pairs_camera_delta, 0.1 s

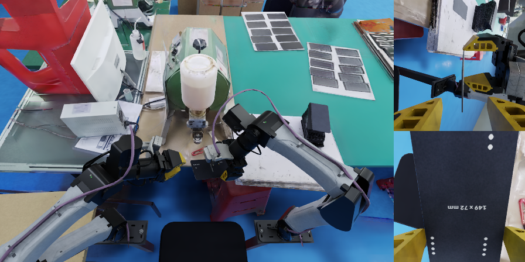R 77 118 706, -50 61 62, -31 -79 52, 71. L -54 106 649, 84 1 54, 43 -62 -66, 43. Camera 868, 2 -55 -84

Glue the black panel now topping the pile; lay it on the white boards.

R: position x=-7 y=+0 z=-5 rotation rx=-1.1 ry=-2.1 rz=-0.4 grip=-11 | L: position x=+0 y=+0 z=+0 rotation rx=-0.1 ry=-0.1 rz=+0.0 grip=-1
